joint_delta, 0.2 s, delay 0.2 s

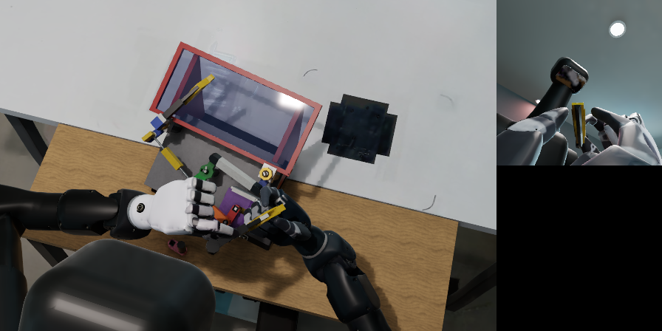R joints -36 -25 40 5 99 6 48, 346 -66 329, -45 13 88, 60 78 19, 23, tips 1 91 168, 1 136 181, -12 97 120, -32 101 120, -51 103 119. L joints -52 41 -61 -26 33 -3 41, 291 -26 342, 10 -98 -18, -9 -19 98, 10, tips -13 113 154, -13 152 159, 5 116 106, 20 117 104, 41 119 105. Camera -16 -147 1315, 39 13 -91, 31 -95 0

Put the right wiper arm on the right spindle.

R498502504532494503527506t500500500 L500500500500500500500490t500500500i500500500m500500500
